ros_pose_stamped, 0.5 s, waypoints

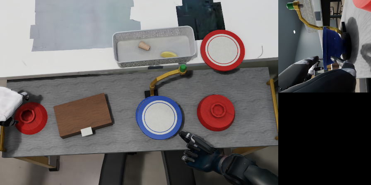R 344 -117 -46, 70 71 4, 1 5 -100, 27, tips -3 93 168, -4 143 177, -13 98 123, -34 102 116, -48 104 110. L 424 370 -7, -6 3 -100, 86 -50 -7, 66, tips 1 106 135, 1 197 134, 10 127 91, 27 127 89, 49 130 87. Camera 172 20 1004, 28 -1 -96, -4 -100 0
right_pose: {position: {x: 0.3440, y: -0.1174, z: -0.0455}, orientation: {x: -0.636, y: 0.273, z: -0.263, w: 0.672}}
right_gripper: {position: 0.0265}
right_thumb: {thumb_x: -0.0031, thumb_y: 0.0925, thumb_z: 0.1683}
right_index: {index_x: -0.0038, index_y: 0.1433, index_z: 0.1774}
right_middle: {middle_x: -0.0133, middle_y: 0.0979, middle_z: 0.1231}
right_ring: {ring_x: -0.0336, ring_y: 0.1015, ring_z: 0.1161}
right_little: {little_x: -0.0480, little_y: 0.1036, little_z: 0.1099}
left_pose: {position: {x: 0.4241, y: 0.3699, z: -0.0067}, orientation: {x: -0.866, y: -0.499, z: 0.019, w: 0.027}}
left_gripper: {position: 0.0662}
left_thumb: {thumb_x: 0.0008, thumb_y: 0.1065, thumb_z: 0.1355}
left_index: {index_x: 0.0011, index_y: 0.1970, index_z: 0.1344}
left_middle: {middle_x: 0.0097, middle_y: 0.1270, middle_z: 0.0907}
left_ring: {ring_x: 0.0273, ring_y: 0.1272, ring_z: 0.0893}
left_little: {little_x: 0.0488, little_y: 0.1300, little_z: 0.0870}

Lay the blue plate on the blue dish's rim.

right_pose: {position: {x: 0.3444, y: -0.1120, z: -0.0424}, orientation: {x: -0.636, y: 0.272, z: -0.265, w: 0.672}}
right_gripper: {position: 0.0029}
right_thumb: {thumb_x: -0.0030, thumb_y: 0.0983, thumb_z: 0.1664}
right_index: {index_x: -0.0035, index_y: 0.1353, index_z: 0.1754}
left_pose: {position: {x: 0.4239, y: 0.3697, z: -0.0069}, orientation: {x: -0.866, y: -0.499, z: 0.019, w: 0.027}}
left_gripper: {position: 0.0696}
left_thumb: {thumb_x: 0.0008, thumb_y: 0.1070, thumb_z: 0.1354}
left_index: {index_x: 0.0011, index_y: 0.1968, index_z: 0.1345}
